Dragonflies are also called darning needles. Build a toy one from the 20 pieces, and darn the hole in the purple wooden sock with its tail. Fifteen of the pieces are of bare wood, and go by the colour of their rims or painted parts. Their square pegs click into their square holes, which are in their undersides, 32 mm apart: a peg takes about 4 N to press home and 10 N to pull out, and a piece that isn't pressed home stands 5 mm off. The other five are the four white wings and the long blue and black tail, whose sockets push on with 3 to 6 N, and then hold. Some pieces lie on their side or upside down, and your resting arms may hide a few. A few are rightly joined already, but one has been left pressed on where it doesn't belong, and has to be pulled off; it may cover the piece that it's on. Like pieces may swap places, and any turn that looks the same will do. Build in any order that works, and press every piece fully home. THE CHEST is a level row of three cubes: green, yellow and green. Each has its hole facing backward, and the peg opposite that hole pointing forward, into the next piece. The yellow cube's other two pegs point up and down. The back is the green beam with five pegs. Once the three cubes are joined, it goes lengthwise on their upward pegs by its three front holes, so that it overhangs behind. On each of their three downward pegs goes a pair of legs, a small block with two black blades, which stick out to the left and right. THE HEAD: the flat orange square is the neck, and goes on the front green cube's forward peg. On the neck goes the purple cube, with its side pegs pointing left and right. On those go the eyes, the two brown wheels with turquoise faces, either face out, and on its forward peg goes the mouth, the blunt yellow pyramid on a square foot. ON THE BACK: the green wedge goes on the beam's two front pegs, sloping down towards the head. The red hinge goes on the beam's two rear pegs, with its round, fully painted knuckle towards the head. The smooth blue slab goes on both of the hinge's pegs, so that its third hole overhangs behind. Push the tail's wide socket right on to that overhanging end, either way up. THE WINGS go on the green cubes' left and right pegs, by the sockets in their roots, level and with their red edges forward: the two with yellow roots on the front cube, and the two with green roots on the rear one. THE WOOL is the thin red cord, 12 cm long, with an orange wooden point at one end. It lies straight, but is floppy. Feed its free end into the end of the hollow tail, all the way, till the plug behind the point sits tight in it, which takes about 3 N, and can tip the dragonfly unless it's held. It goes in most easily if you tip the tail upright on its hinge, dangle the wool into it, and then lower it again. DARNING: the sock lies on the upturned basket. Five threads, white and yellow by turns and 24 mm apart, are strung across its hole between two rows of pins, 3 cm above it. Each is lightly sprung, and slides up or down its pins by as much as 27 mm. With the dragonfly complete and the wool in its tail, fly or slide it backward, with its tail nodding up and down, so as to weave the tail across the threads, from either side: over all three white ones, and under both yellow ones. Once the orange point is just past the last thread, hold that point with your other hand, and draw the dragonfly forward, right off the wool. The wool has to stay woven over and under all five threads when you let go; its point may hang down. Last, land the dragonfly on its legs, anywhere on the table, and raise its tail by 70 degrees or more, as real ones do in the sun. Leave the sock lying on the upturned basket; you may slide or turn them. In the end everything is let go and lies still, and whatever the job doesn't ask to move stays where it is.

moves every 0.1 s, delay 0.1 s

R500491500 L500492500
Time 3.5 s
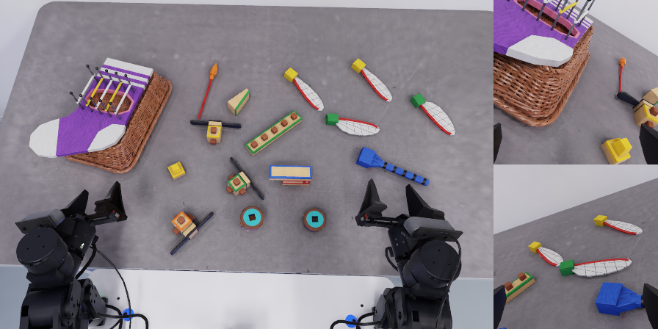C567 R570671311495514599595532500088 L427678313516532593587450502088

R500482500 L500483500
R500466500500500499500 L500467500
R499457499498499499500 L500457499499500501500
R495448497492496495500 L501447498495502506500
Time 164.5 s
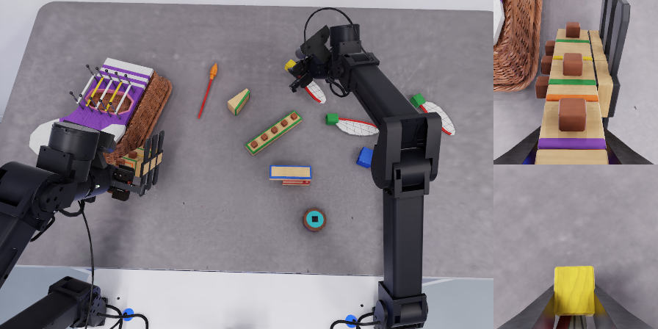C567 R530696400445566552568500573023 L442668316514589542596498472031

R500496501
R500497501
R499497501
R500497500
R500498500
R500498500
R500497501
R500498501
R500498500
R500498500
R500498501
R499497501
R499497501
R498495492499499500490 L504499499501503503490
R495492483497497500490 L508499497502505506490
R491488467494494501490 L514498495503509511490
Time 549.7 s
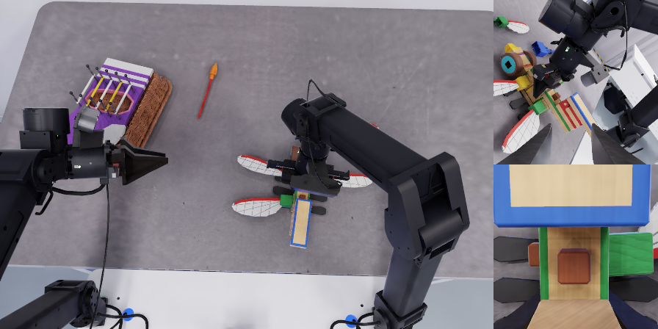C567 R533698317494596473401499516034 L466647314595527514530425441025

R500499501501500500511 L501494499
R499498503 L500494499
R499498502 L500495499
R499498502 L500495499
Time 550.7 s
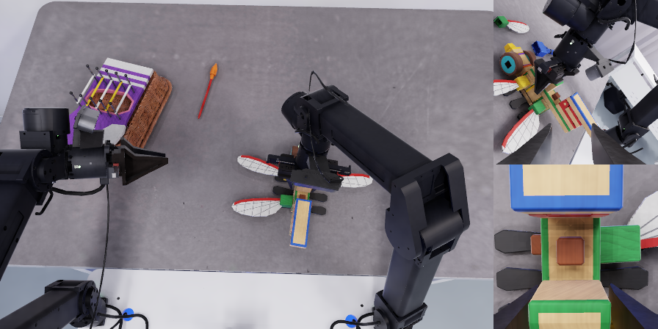C567 R532691320494596473401498516045 L466647314595527514530425441025

R504469507 L500494499
R504473506 L500494499
R504478505 L501495499
R505488508500504499500 L501494499
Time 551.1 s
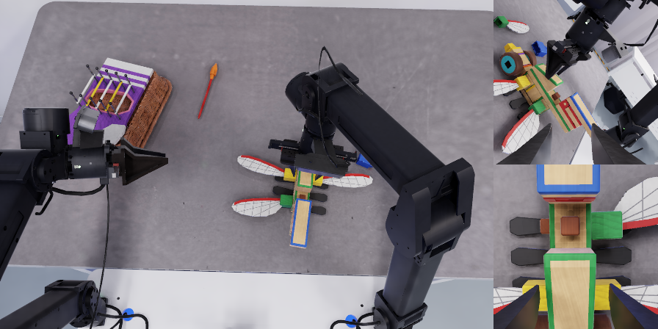C567 R533681322494596473401498516045 L466647314595527514530425441025

R505495511501507498500 L500494499
R506500519502514497505 L500495499
R507501525503519496505 L500495499
R511503532504525495500 L501494499
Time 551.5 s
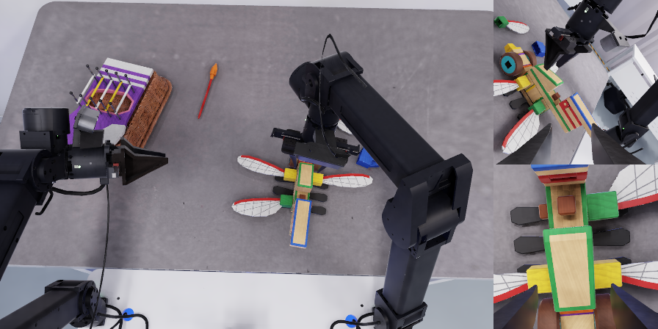C567 R534681328492596475405500530049 L466647314595527514530425441025

R512503536505528494500 L501494499
R514504538505530494500 L500495499
R514504538505530495500 L500494499
R516505538505530495500 L501494499
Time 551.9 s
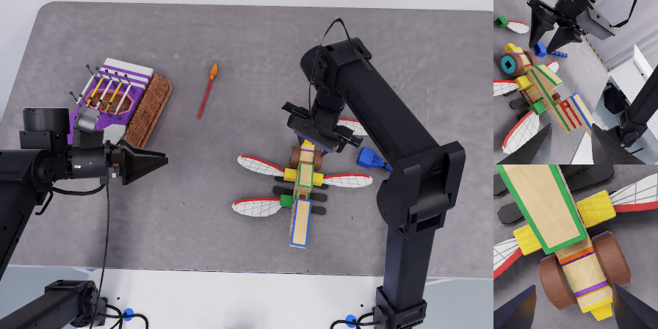C567 R539683340491598481421504561049 L466647314595527514530425441025

R517505537505530495500 L501494499
R519506536505530495500 L500494499
R521506536505530496500 L500494499
R522506535505531496500 L500494499
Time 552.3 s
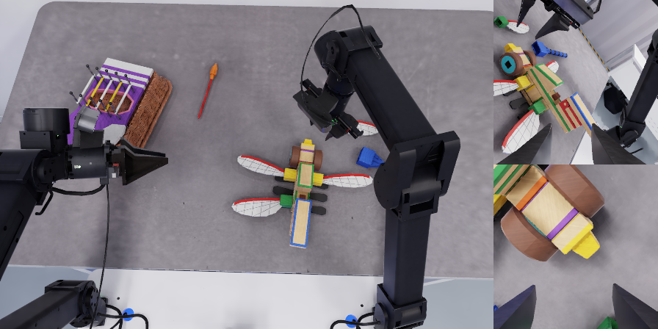C567 R546687353490599489453505588049 L466647314595527514530425441025

R523506534505531497500 L501494499
R521505530505527497500 L501494499502501498500
R519505527505524497500 L500494499
R515503521504519498500 L500494500
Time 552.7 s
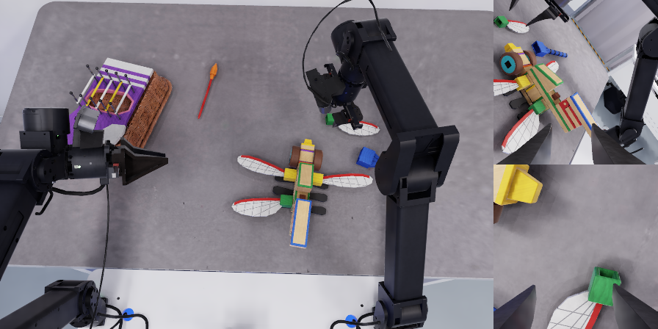C567 R553689362491600496483503599049 L466647314595527514530425441025

R513502517504515499500 L501494499
R510501513504511499500 L501494499
R508500512503508499500 L500495499
R505499509503504499500 L500494499
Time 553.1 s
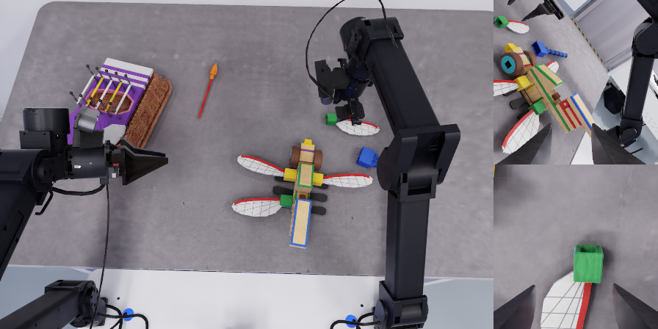C567 R556690365491600498495501600049 L466647314595527514530425441025

R504499505502502499500 L501494499
R503498504 L501494499
R502497505 L500495499
R502497505 L500495499
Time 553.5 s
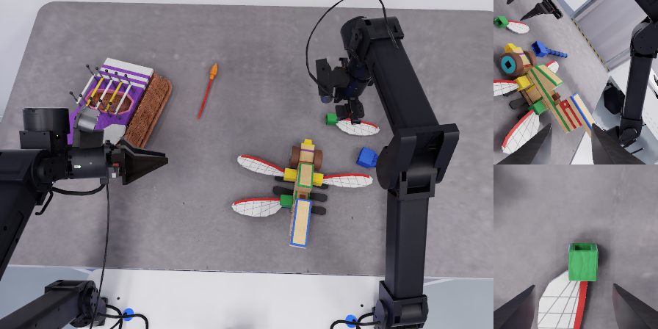C567 R556691366491600498496501600049 L466647314595527514530425441025

R503497504 L501495499
R503498504 L501495499
R502498504 L500495499
R502498504 L500494499
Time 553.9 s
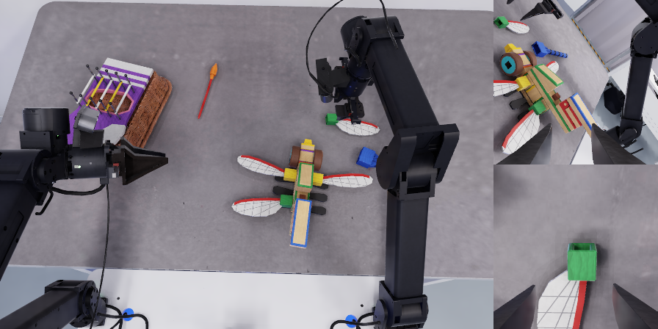C567 R556691365491600498496502600049 L466647314595527514530425441025

R503498504 L500494499
R503498504 L501494499
R502497504 L501494499
R502497505 L500494499
R502497505 L500494499
R502497505 L501494499
R502497504 L501494499
R503498504 L500494499
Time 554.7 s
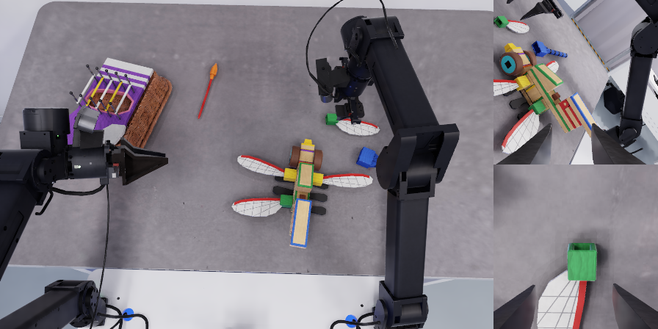C567 R556691365491600498496502600049 L466647314595527514530425441025

R503498504 L500494499
R502498504 L501494499
R502497505 L501494499
R503497505 L500494499
R502497505 L500494499
R502498504 L501494499
R503498504 L501495499
R503498504 L500494499
R502501505503501499500 L500494499
R502505506503501499500 L500495499
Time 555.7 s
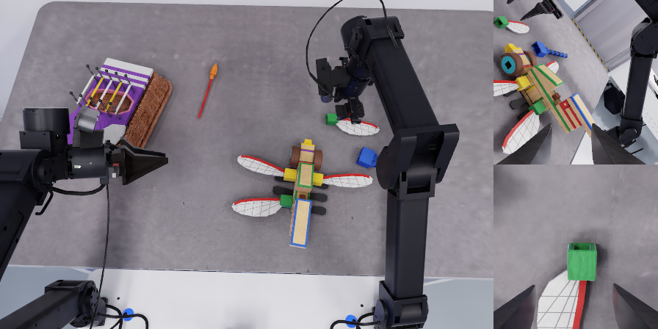C567 R556692365491600498496502600049 L466647314595527514530425441025

R502508509504502498500 L500494499
R501509511505502498500 L501494499
R500510509505501499500 L501494499
R500509507504501499500 L500494499
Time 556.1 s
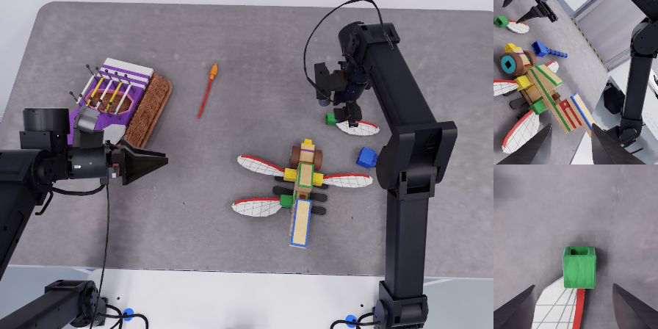C567 R556697366492600498497501600049 L466647314595527514530425441025

R500510507504501499500 L500494499
R499512508504501499500 L501494499
R499512507504500499500 L501494499
R500510507504500500500 L500494499
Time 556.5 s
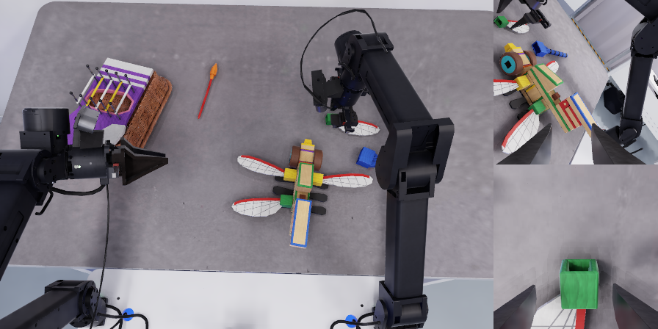C567 R556703366493600499498501600049 L466647314595527514530425441025

R500504507504501500500 L500494500
R501499508504501500500 L501494499
R501496507503501500460 L501494499
R501496506503500499460 L500494499
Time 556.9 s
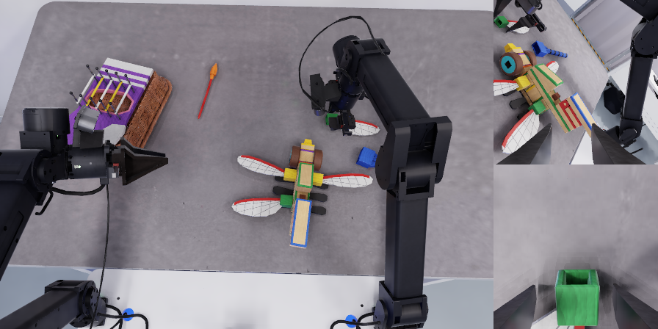C567 R556704367493600500498500600029 L466647314595527514530425441025

R501496505503500499474 L500495499
R501497505503501499486 L500495499
R501497505503501500486 L501494499
R501497505502501500486 L501494499
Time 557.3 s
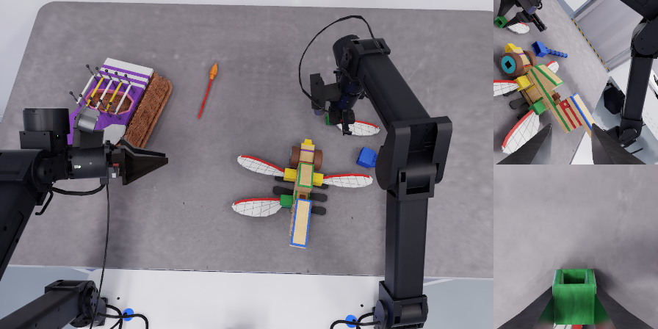C567 R556704367493600500498499600023 L466647314595527514530425441025

R501495505 L500495499
R501493505 L500494499
R501488504 L501494499
R501483504 L501495499
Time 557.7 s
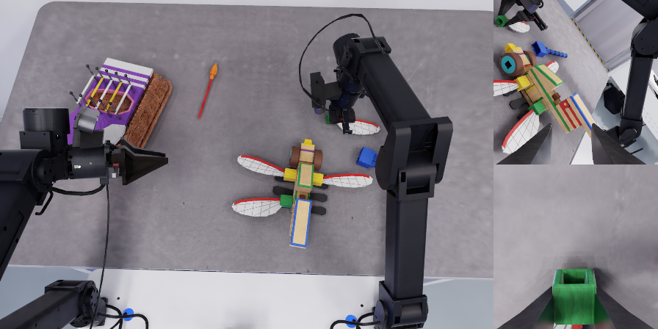C567 R556701367493600500498499600023 L466647314595527514530425441025

R501479504 L500495499
R501476503 L500495499
R501484502 L500495499
R501493502 L501495499
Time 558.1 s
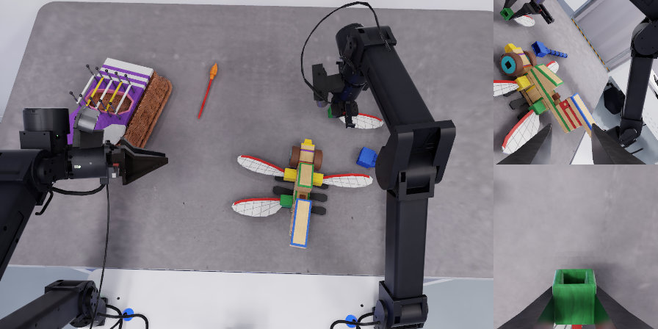C567 R556695367493600501498499600023 L466647314595527514530425441025

R501496504 L501494499
R501497505 L500494499
R501498504 L500495499
R501498504 L501495499
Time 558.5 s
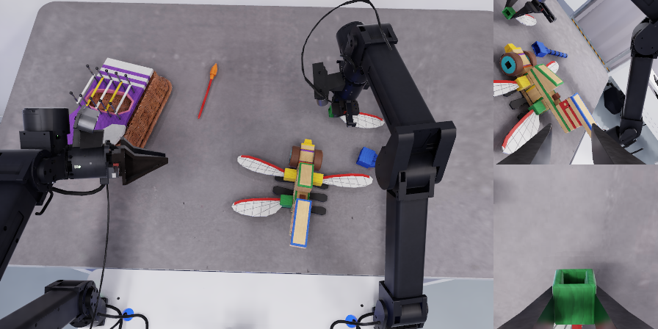C567 R556695367493600501498499600023 L466647314595527514530425441025

R501498504 L501494499
R501498504 L500494499
R501498504 L500495499
R501498504 L501495499
R501498504 L501494499
R501498503 L500494499
R501499502 L500495499
L500495499
L501494499
L501495499
L500494499
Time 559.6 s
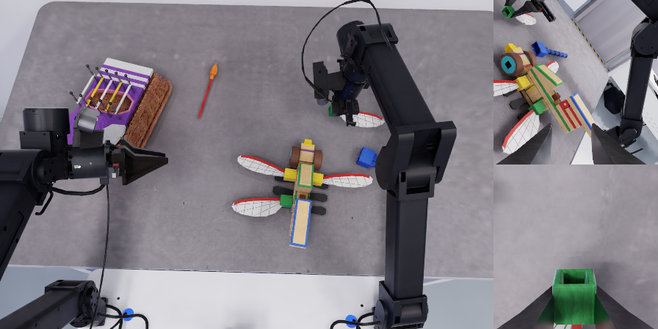C567 R556695368493600502498498600023 L466647314595527514530425441025

L500494499
L501495499
L501494499
L500494499
L500495499
L501494499
L501494499
L500495499
L500495499
R497498496501496498490 L500494499502501498493
R493496492502492497490 L501494499502501498493
R485492486505485495490 L501494499
R480490481506479494490 L500494499
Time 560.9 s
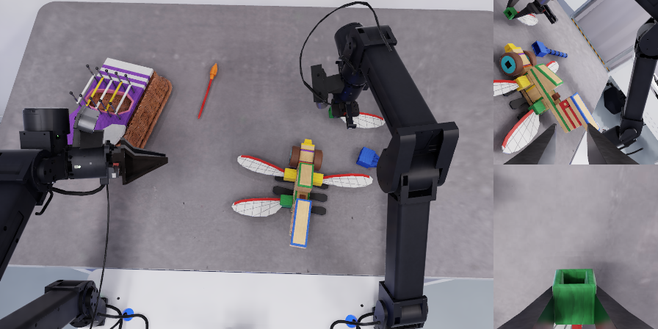C567 R553693363497600504487496599023 L466647314595527514530425441019

R476487477508474493490 L500495499
R475486475508471492490 L501495499
R474485474509470491490 L501494499
R474486474509470490490 L500494499
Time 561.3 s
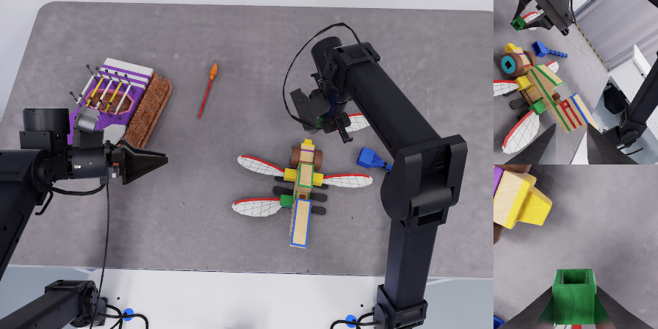C567 R545688353504599512457491590023 L466647314595527514530425441019

R473486474509470490490 L500495499
R472486474508470490490 L501494499
R472488474508470490490 L501494499
R472490473509470490490 L500495499
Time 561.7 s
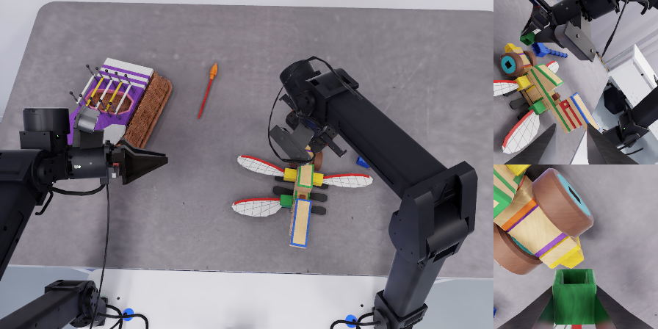C567 R533682341509596527422490562024 L466647314595527514530425441019

R472493473510470490490 L500494499
R472495473510471489490 L501494499
R472498472511471489490 L501494499
R472500471511472489490 L500494499
